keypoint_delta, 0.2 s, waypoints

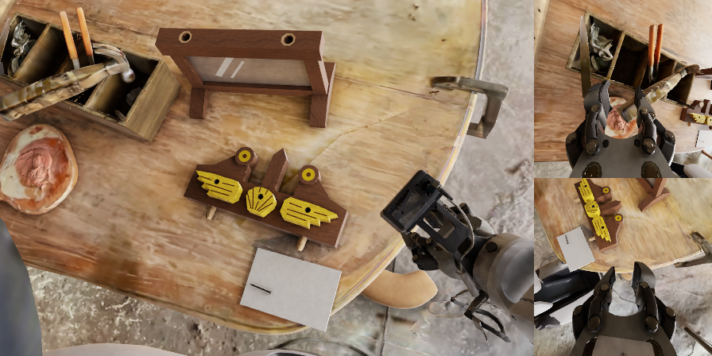R 39 705 178, -55 64 53, 69 0 72, 30. L -675 670 493, 25 75 61, 97 -23 -11, 40. Camera 851, -21 92 33, 97 23 0

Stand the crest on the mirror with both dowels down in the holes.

R500500500497500497503500503 L523482507514499490507507492
